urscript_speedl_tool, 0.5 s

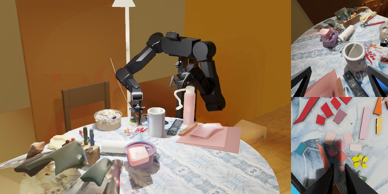R -52 798 1731, 2 96 -29, -100 0 -6, 20. L 187 527 1645, -62 39 -68, -61 31 73, 99. Camera 811, 0 34 94, 100 0 0

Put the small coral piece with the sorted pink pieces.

speedl(in_tool([0.000, 0.002, 0.002, 0.00, 0.00, 0.00]), a=5) # right
rq_move(203) # right
speedl(in_tool([0.000, 0.000, 0.000, 0.00, 0.00, 0.00]), a=5) # left
rq_move(2) # left
